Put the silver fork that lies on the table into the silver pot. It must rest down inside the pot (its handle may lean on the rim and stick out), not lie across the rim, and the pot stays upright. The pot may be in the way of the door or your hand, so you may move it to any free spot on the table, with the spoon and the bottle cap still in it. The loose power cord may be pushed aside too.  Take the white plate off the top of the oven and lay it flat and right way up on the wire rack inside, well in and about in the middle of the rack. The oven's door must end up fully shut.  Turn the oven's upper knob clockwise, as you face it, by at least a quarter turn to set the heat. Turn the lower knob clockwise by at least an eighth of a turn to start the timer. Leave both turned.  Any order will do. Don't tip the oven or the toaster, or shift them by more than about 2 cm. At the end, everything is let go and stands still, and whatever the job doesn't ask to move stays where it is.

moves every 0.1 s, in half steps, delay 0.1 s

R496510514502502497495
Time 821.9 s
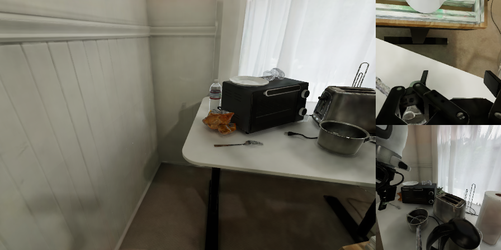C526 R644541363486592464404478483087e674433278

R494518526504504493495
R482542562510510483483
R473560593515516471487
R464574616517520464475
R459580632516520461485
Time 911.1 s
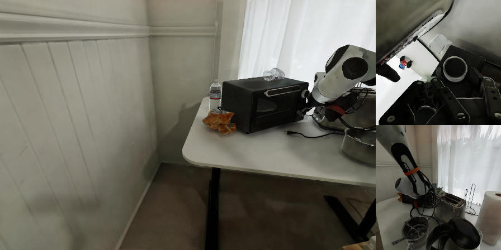C526 R641585459512568572422552465050e654448354

R492436439532454447507
R491432441543442428507
R490438450548444415510
R492444458550450411505
R498456471550462408510
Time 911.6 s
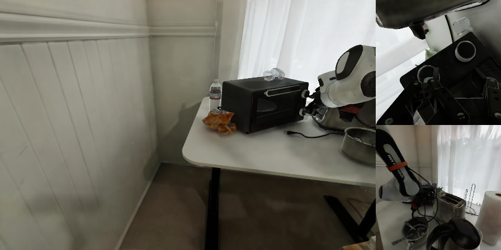C526 R639572452509543590460584464059e652441345

R505466484548472407505
R511482497546486406506
R514498508546496406500
R520516514540504417500
R523530516535510425500
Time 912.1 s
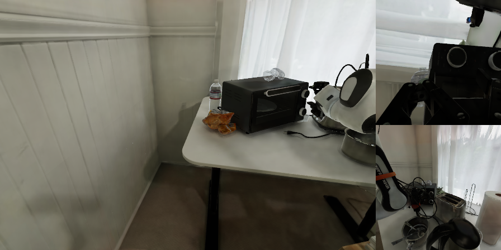C526 R637561450508503600519598495068e645445347

R523536520524512444500
R521534524516512458500
R518528525508510475500
R516522521503510483500
R516520516502508489500
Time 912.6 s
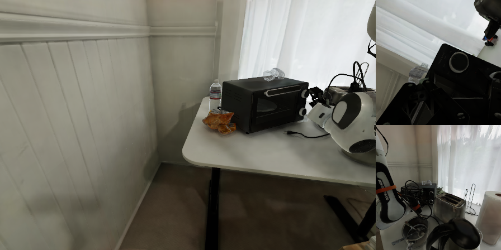C526 R638563450509486599545589508068e636455355

R515518514500508493500
R517520510499508495500
R517520510499508495500
R517520510499506495500
R515520509499506495500
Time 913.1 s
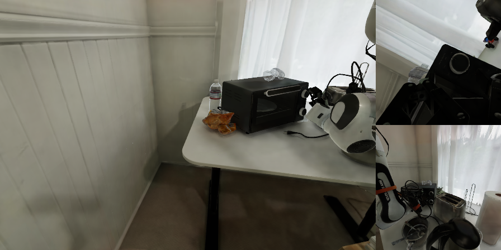C526 R638563451509485598546588509068e635456356

R515520509499506495500
R515522509499506495500
R515522509499506495500
R515522509499506495500
R515520509499506495500
R516520516499506495500
R513518522499506495500
R514514531498506496500
R514512539498504496500
R514514543497504498500
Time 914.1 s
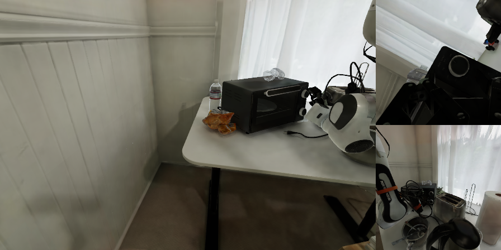C526 R640563453510484598548587509068e635457356

R512516542495504497500
R510520538492502498500
R508522530492502498500e482512503
R509522528492500498500e480514502
R507522527492500498500
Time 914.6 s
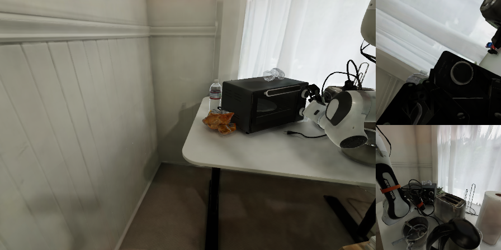C526 R641561458512483598548587509068e634457357

R506522529494500499500
R507522527494500499500
R508522526494500499500
R506524522493500500500
R504524516493500500500
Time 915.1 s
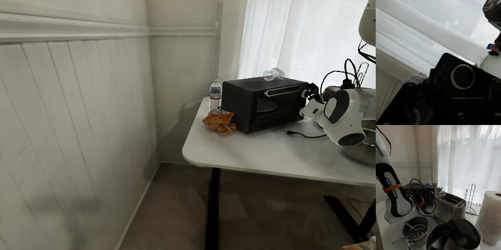C526 R642561461512483598549587509068e633457357

R502524515493500500460
R504524514493500500460
R505524512494500499460
R502522513494500499469
R499516513496498500479
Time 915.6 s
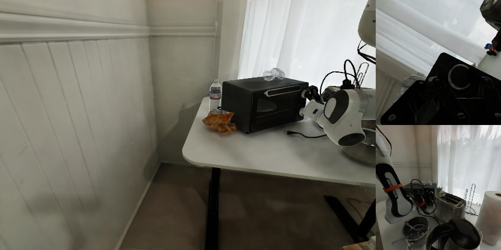C526 R642562461512484598549587508041e633458357

R495510516497498501488
R495508516
R494508518
R494508518
R494508518
R494508518
R494508518
R494508518
R494508518
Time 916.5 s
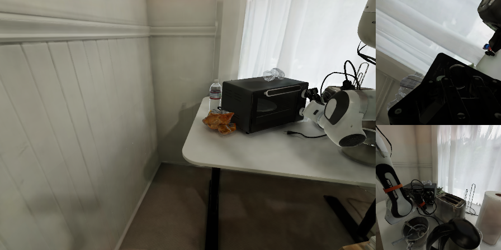C526 R643563460512484598549587508024e633458357

R494508518
R494508518
R495508516
R495508516
R495508516493500512500
R495508516489502519500
R495510516484504530500e509474480
R495510516478506538500e518464473
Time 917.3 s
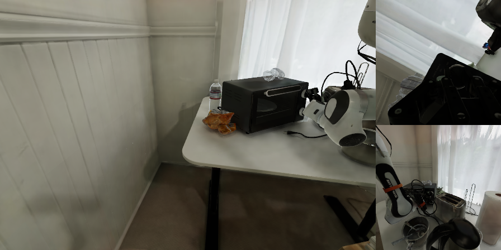C526 R643563461513486598546589507024e633457356

R494508515476508541500
R494508515475508543500
R494510515474508545500
R492510514475508546500
R492510514476508544500
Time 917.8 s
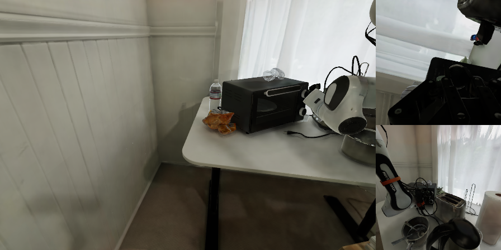C526 R643563461519501598523597494024e638450351

R492510514476508544500
R490510513476508544500
R490510513476508544500
R490510513475508543500
R488510512475508543500
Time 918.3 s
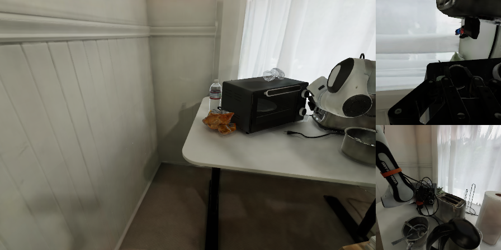C526 R643564461520519596497598481024e644444346

R488510512475508543500
R487510511475508543500
R487510511476508541500
R487510511476508541500
R485510510477508542500
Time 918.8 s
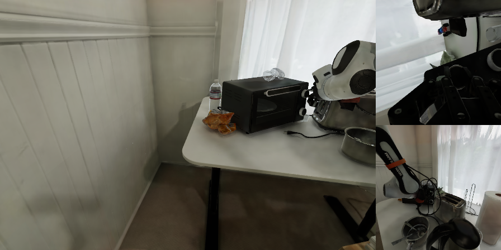C526 R644564461518538591471590468024e650441343

R485510510477508542500
R485510510477508542500
R483508509476506541500
R482508510477506540500
R481508509477504540500
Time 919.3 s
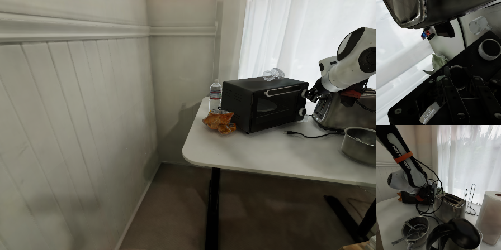C526 R644565461511555583448574458024e655440343

R481508509478504541500
R482510508478506541500
R483512509476506541500
R483512509476506541500e548522540
R483512509474506540500e562526544
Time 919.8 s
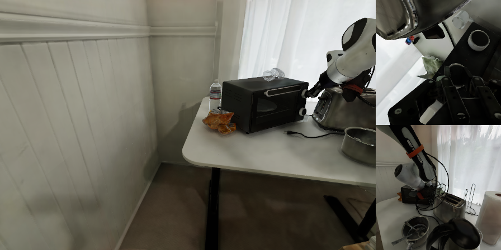C526 R643565460499567574431553451024e659441345

R485512510474506540500
R485514510474506540500
R483514509473506542500
R483514509476506541500
R483514509478504538500
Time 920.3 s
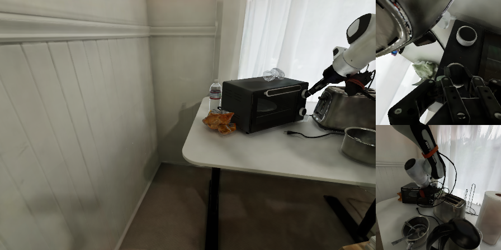C526 R643565460486576564419528448024e671444350

R483512509484502528500
R482512508489502519500
R480508507493500512500
R477504507498500508500
R477500507499500506500
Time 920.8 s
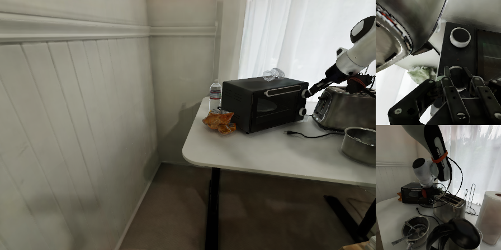C526 R643566460478579558416515448024e679448354

R477500507499500506500
R477500507499500506500
R477500507499500506500
R477500507499500506500
R477500507499500506500
R477500507499498506500
R479500508
R479500508
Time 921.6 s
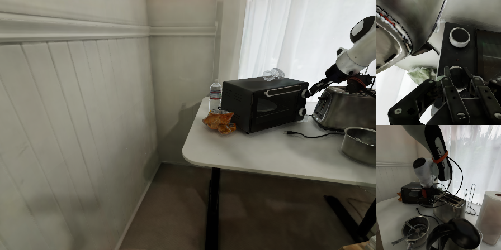C526 R643566460477579557415513448024e679449354

R479500508
R479500508
R479500508
R479496504502498504504
R480492502
R485480494502498504515
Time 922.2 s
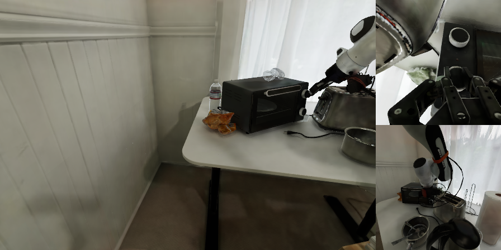C526 R643566460477579557416512448027e680449354

R492470486502500504512
R498458476502500501524
R510452464500500500515
R524452456499502497524
R532454449500502496515
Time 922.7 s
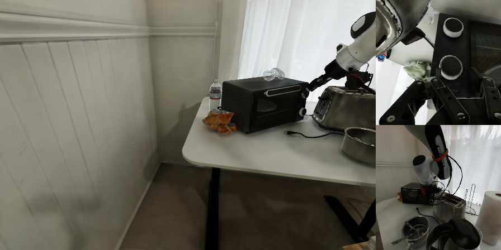C526 R640561460473577557416510447053e681448353

R532466449499504495510
R529478452499504495500
R523488458499502495500
R518494462
R518498466
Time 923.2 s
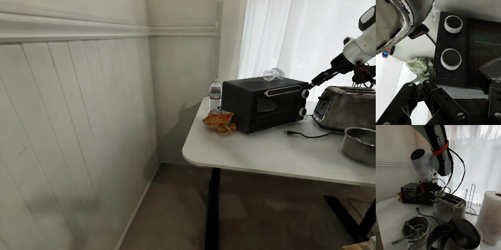C526 R642555457473577558416510447067e682445348

R518500469499502495500
R517500471499502495500
R516500472499502495500
R518498473499502495500
R518498473499502495500
R518498473499502495500
R518498473499502495500
R518498473499502495500
R517498475499502495500
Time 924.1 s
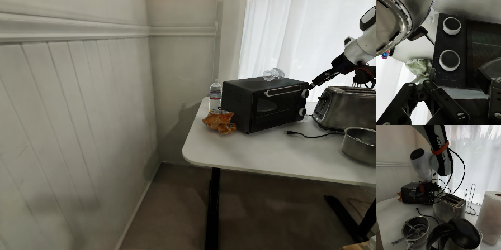C526 R642556456473577557416510447067e682444347

R515496483
R511496490
R506498494
R504502498
R505502499
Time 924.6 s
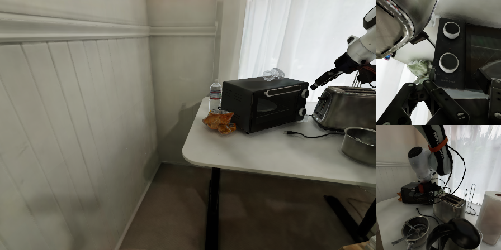C526 R643555453475578557416512447067e681442345

R504502500
R504502500
R504502500
R504502500
R504502500
R504502500
R504502500
R503502502
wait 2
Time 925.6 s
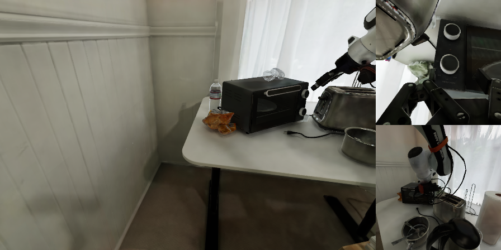C526 R644555453475578557416511448067e681442345

hold
hold
hold
R496502502508500495500
R496502502513500489500
R495508504529502475500
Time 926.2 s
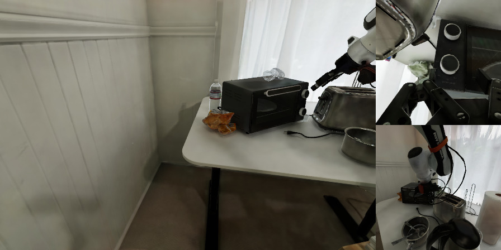C526 R644556453476578558416513447067e680442344

R489510503543502463500
R485510498550500451500e442460445
R486508489554500444500e444464446
R494508483551500437500
R497510482549498434500
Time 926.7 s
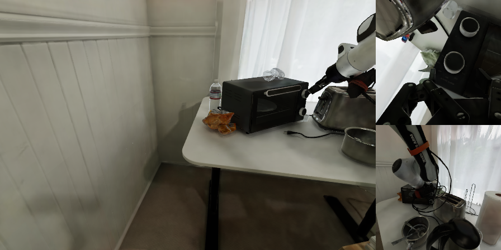C526 R642558456494563578423547456067e673438340

R490508482544496429500
R483506485543494428500
R479508488538490425500
R477516491533488424500
R477528496526488429500
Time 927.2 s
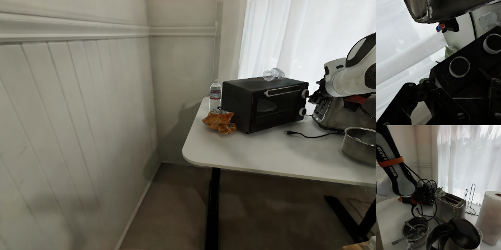C526 R643559454516534593458587475067e667437339

R479536499520488435500
R477538503513488450500
R475534506508488463500
R472526509505488480500
R469518509502490492500
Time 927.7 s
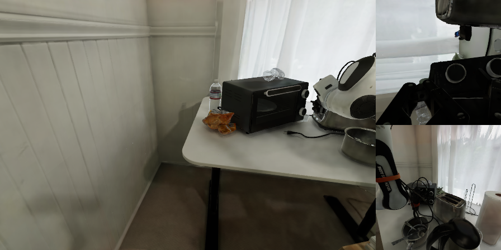C526 R644562452523517596496599484067e667443348

R466512510503490499500
R466510510502490504500
R466510510502490504500
R466510510503490506500
R466510510503492506500
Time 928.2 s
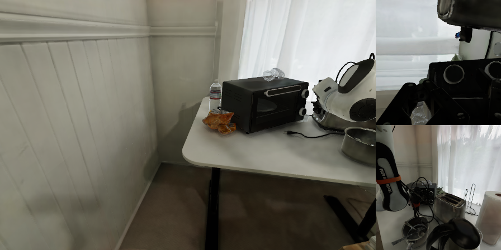C526 R644562452523516596500599484067e667444350

R466512510503492506500
R465512507503492506500
R465512507501492505500e495512516
R465512507501492505500
R465512507501492505500
R467510508502492508500
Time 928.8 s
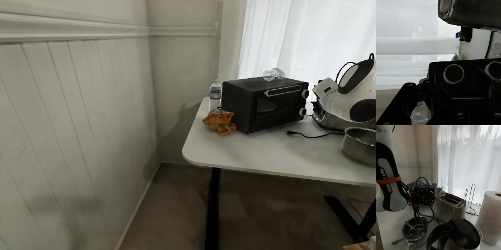C526 R644562452522515596501599484067e666444350

R469510509502492508500
R473510510502494508500
R476510509502494508500
R478510510502494508500
R478510510502494508500
R478510510502496508500
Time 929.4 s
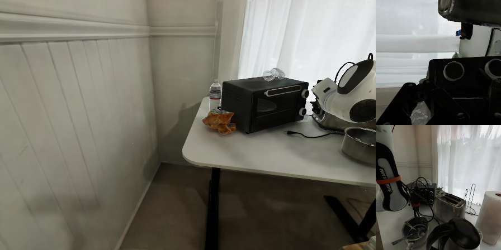C526 R643562452521515597501599484067e666444350

R478510510502496508500
R476510509502496508500
R478510510502496508500
R478510510502496508500
R478510510502496508500
R478510510502496508500
R476512516502496508500
R479514524502494508500
R483516532500496507500
R488518537500496507500
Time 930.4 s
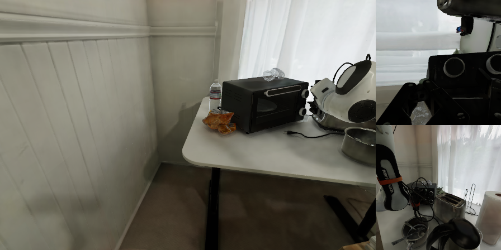C526 R641563454519515597499599485067e666445351

R490518536500498507500
R491518527499498506500
R491516523499498506500e495512516
R490516522499496506500e492510514
R488514523499496506500
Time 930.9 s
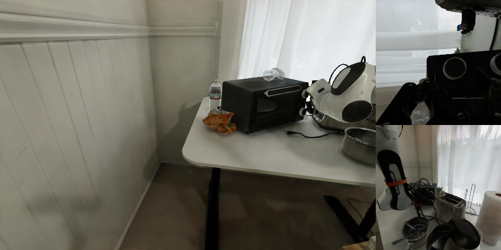C526 R640564458519514597498599486067e667447355

R487514522497496505500
R488516521497496505500
R489516519495496504500
R491516515495496504500
R491514511495496504500
